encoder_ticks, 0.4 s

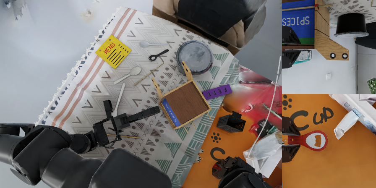R joints -106 -83 124 -155 152 -81 -41, 229 -318 67, -1 -1 -100, -99 14 1, 21. L joints 26 49 -44 -136 99 -22 -10, 305 26 152, 76 -65 0, 0 0 100, 14. Camera 164 18 1035, 19 11 -98, 49 -87 0
841,1098,3462,284,3782,1131,1585,21,2348,2606,1552,499,3179,1793,1932,14

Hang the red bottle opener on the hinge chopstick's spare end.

853,1089,3363,309,3567,1107,1657,0,2396,2664,1586,419,3218,1741,2022,26
